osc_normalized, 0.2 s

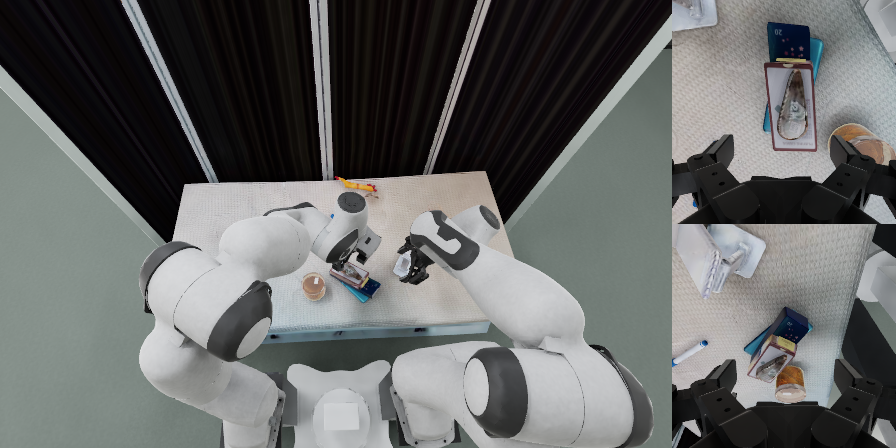R 322 -214 185, 3 49 -87, -100 7 0, 85. L 379 -57 141, 2 0 -100, -78 62 -1, 85. Camera -97 -4 1168, 51 -2 -86, -5 -100 -1

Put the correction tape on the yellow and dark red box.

[0.000, 0.000, 0.000, 0.000, 0.000, 0.000, -1.00, 0.001, 0.002, 0.105, 0.000, 0.000, 0.000, -1.00]
